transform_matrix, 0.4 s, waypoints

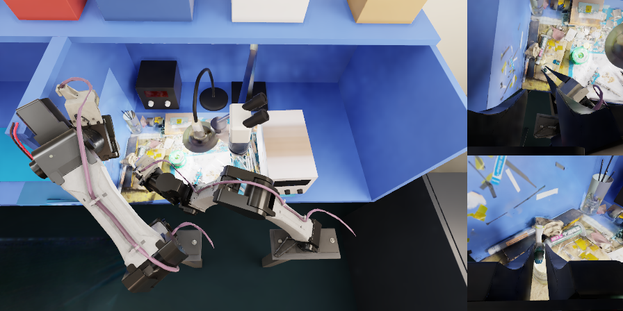R 230 340 77, 57 82 -3, 82 -57 1, 15. L 201 342 296, 69 12 -71, 17 -99 0, 40. Camera -117 33 852, 46 -3 -89, -2 -100 2
right matrix: 0.006 0.820 0.573 0.230 0.028 -0.573 0.819 0.340 1.000 0.011 -0.026 0.077; gripper: 0.015
left matrix: 0.704 0.167 0.690 0.201 0.118 -0.986 0.119 0.342 0.701 -0.002 -0.714 0.296; gripper: 0.040

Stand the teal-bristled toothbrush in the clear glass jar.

right matrix: 0.008 0.820 0.572 0.237 0.033 -0.572 0.820 0.336 0.999 0.012 -0.031 0.062; gripper: 0.000
